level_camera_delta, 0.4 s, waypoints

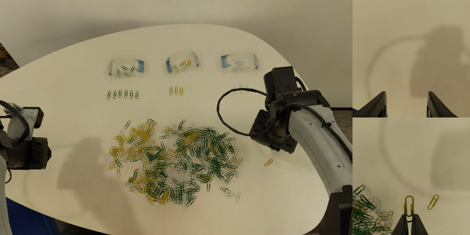R 190 773 312, -2 99 15, 89 9 -45, 7. L -349 723 268, 1 94 33, 100 0 -2, 40. Camera 853, -4 90 44, 100 4 0

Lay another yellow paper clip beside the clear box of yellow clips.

R390503622510472502499 L500500500500500500501
